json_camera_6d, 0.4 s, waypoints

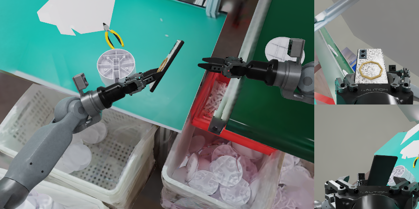R 115 -114 744, -96 -18 21, 26 -29 92, 101. L 11 -97 806, 91 -42 -6, 6 26 -96, 76. Camera 865, 0 -47 -88
{"right": {"position": [0.115, -0.114, 0.744], "rotation": [0.108, -0.939, -0.326, 0.260, -0.289, 0.921], "gripper": 0.101}, "left": {"position": [0.011, -0.097, 0.806], "rotation": [-0.417, -0.871, -0.261, 0.057, 0.262, -0.963], "gripper": 0.076}}

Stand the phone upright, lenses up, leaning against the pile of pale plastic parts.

{"right": {"position": [0.084, -0.120, 0.747], "rotation": [0.146, -0.951, -0.273, 0.172, -0.247, 0.954], "gripper": 0.101}, "left": {"position": [0.008, -0.099, 0.789], "rotation": [-0.466, -0.861, -0.205, -0.043, 0.253, -0.966], "gripper": 0.055}}
